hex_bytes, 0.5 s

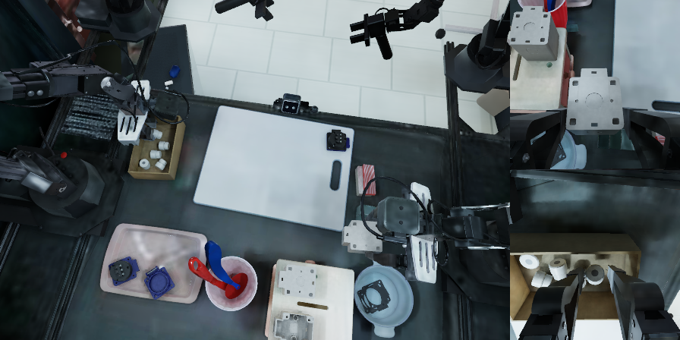R -254 726 369, 15 99 1, 9 -2 100, 21. L 211 593 91, -56 83 8, 12 -1 99, 53. Camera 769, 0 94 35, 100 0 0

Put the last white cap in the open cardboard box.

8028037F880A7FA7FE6A58D73957DA82897686F5AA
